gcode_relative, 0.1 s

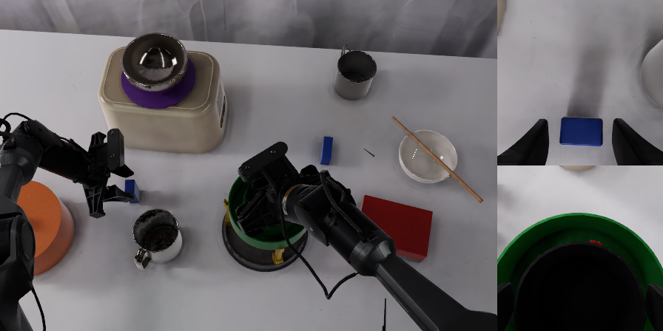R 341 -9 165, 40 30 -87, 60 -80 0, 98. L 391 270 60, 8 -52 -85, -98 -17 1, 46. Camera 5 6 981, 43 3 -90, 7 -100 0

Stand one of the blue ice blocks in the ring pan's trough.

T1 G91 G1 X0.0 Y0.0 Z0.0 A0.0 B0.0 C0.0 S99.5
T2 G91 G1 X-0.4 Y-0.6 Z-0.3 A0.0 B0.0 C0.0 S46.2
